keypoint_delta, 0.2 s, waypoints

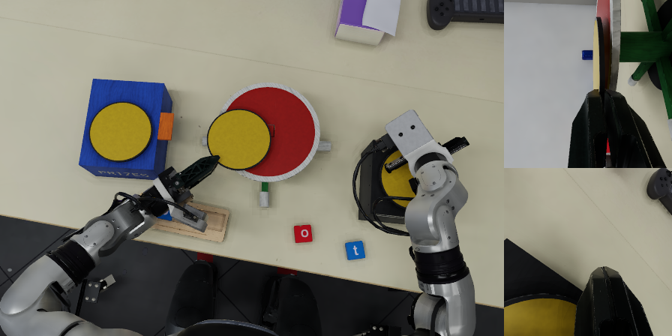R 282 734 241, 7 68 73, 76 -51 40, 0. L -66 741 193, 81 1 59, 0 100 -1, 3. Camera 846, 0 97 24, 100 0 0

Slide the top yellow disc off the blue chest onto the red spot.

R500501500501500500501500500 L502498501501492500501501499
